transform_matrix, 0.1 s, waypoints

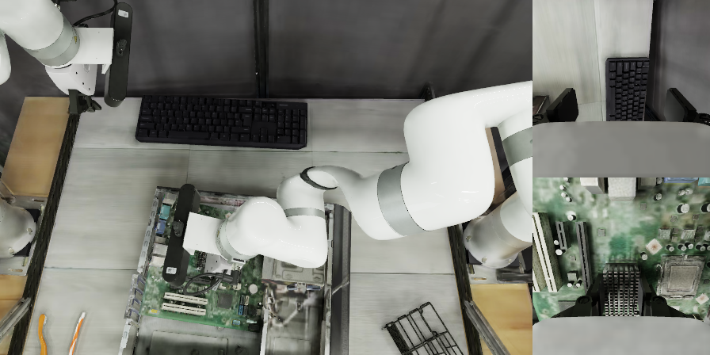R -76 72 86, 4 36 -93, 100 -8 1, 36. L 225 303 260, 26 0 -96, 96 0 26, 88. Camera -312 -37 973, 43 0 -90, 2 -100 1
right matrix: 0.077 0.996 0.036 -0.076 0.928 -0.085 0.362 0.072 0.364 0.006 -0.931 0.086; gripper: 0.036
left matrix: -0.003 0.965 0.262 0.225 1.000 0.003 0.001 0.303 0.000 0.262 -0.965 0.260; gripper: 0.088

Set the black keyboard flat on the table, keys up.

right matrix: 0.080 0.996 0.034 -0.075 0.932 -0.087 0.353 0.070 0.355 0.003 -0.935 0.086; gripper: 0.000
left matrix: -0.004 0.965 0.262 0.226 1.000 0.004 0.001 0.304 0.000 0.262 -0.965 0.261; gripper: 0.089
